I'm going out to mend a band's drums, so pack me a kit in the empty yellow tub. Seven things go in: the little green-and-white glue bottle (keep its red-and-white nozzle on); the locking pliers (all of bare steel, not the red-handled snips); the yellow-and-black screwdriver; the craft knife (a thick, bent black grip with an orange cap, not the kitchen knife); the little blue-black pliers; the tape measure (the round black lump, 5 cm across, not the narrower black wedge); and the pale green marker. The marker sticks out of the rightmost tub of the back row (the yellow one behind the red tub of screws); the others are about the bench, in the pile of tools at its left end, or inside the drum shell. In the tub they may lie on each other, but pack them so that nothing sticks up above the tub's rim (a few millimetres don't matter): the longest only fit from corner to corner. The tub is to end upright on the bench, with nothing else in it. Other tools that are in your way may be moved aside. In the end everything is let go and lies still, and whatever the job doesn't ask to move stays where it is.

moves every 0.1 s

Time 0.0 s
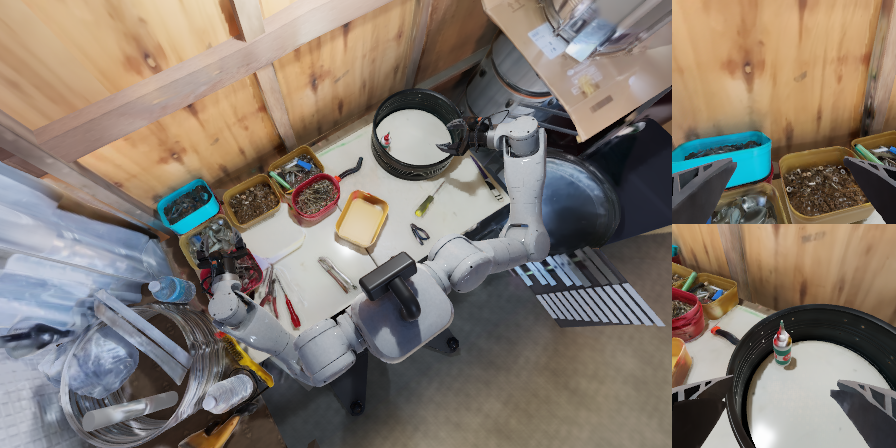C572 R595749409429558540549499587079e641738310 L410749325473526593596498528079e481777226

Le499500499
L499499499499501502500e496499497
L497497499498502504500e492497493
L495496498498502506500e488495490
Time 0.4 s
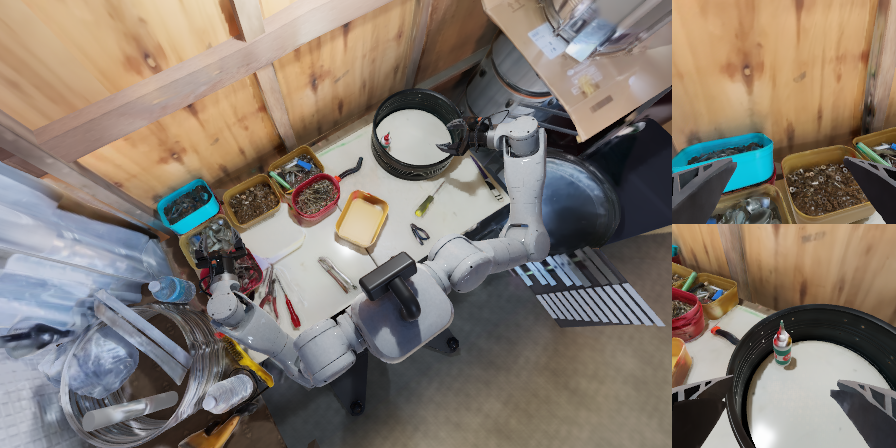C572 R595749409429558540549499587079e641738310 L410749325474526593596501527079e479776225

L494494498497503508500e485493486
L493494497496504509500e481491484
L493492497496505511500e478488481
L493491497495505512500e476485479
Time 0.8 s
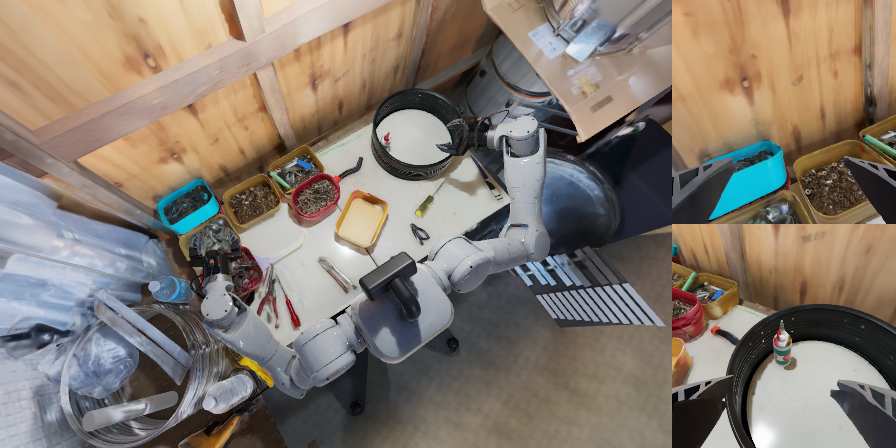C572 R595749409429558540549499587079e641738310 L407744324476527593596518520079e470771218

L493489498494506513500e472481478
L494487499494507515500e470477478
L495487499493508516500e469472478
L497486500492509516500e467467478
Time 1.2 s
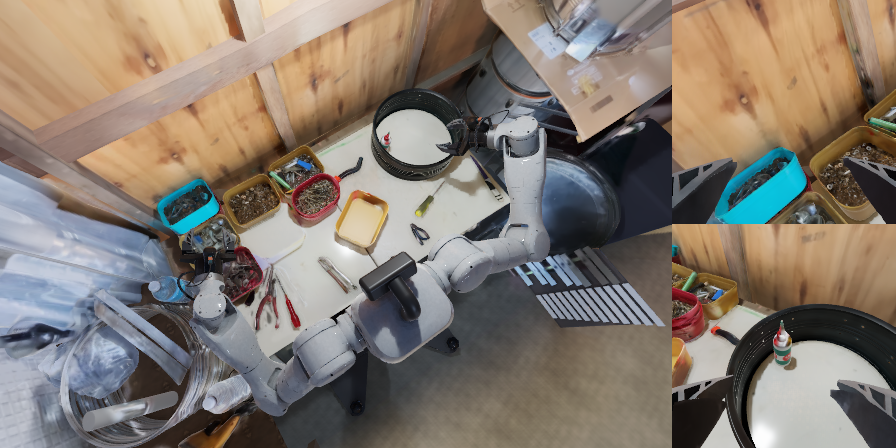C572 R595749409429558540549499587079e641738310 L405738324480530593591541506079e457761209

L499485502491511517500e467462480
L502484504491512517500e467458483
L504484505490512517500e469454485
L507485507490513518500e470449488
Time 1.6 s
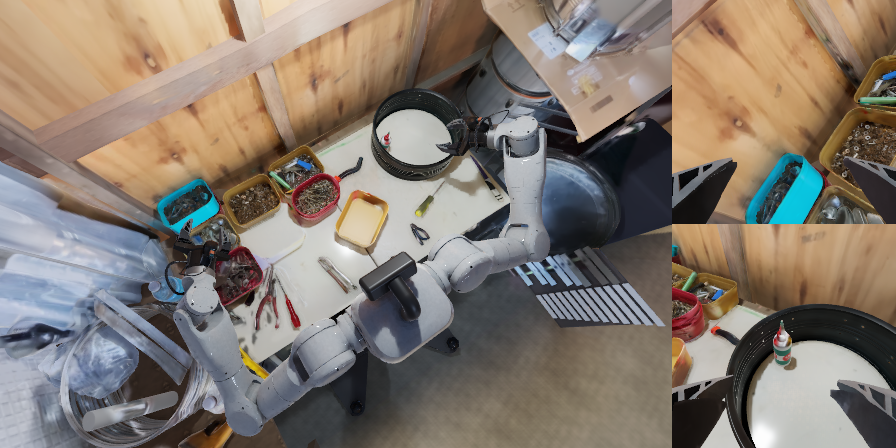C572 R595749409429558540549499587079e641738310 L407730326488537592576563484079e443743202

L510485509489514518500e472445491
L513487510488515517500e475441496
L517488511488516517500e479439501
L519492512488516517500e483438506
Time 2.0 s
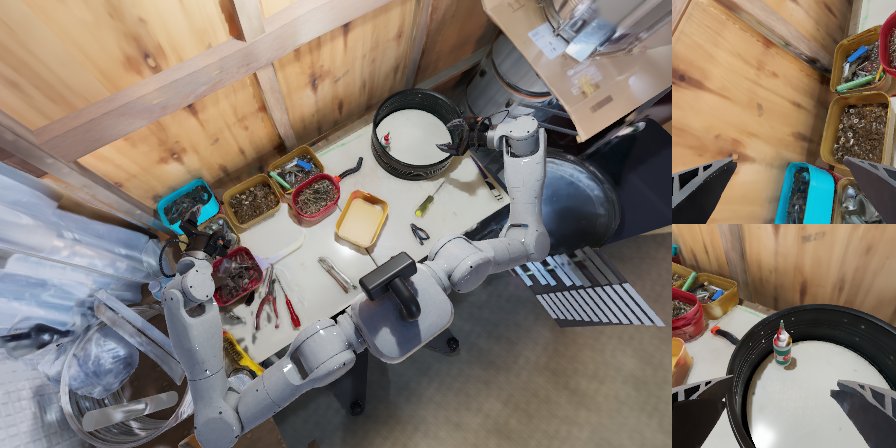C572 R595749409429558540549499587079e641738310 L414724331498550587551575458079e433718202

L522493513487517516500e487437511
L525495513487517516500e491437517
L529498514487518515500e495438522
L529500513486518514500e500439526
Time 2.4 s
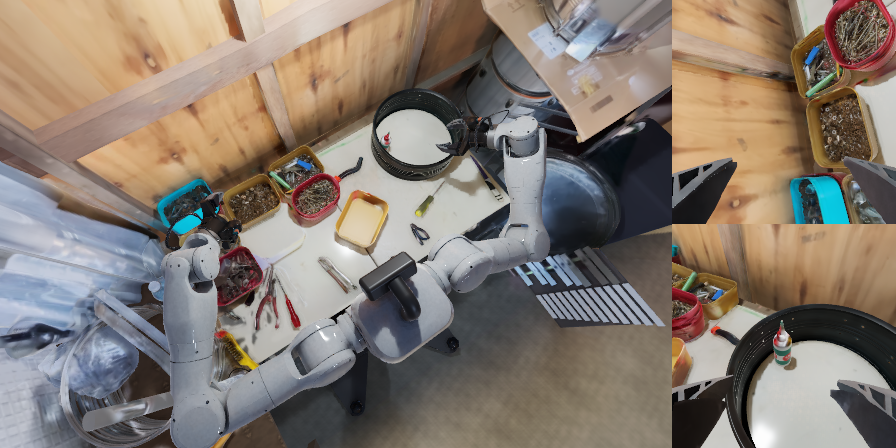C572 R595749409429558540549499587079e641738310 L426722336506566575519573435079e431692209

L531503513486518514500e505441532
L534507512486518513500e509446534
L535510510485518512500e513450537
L535513509485518512500e517454540
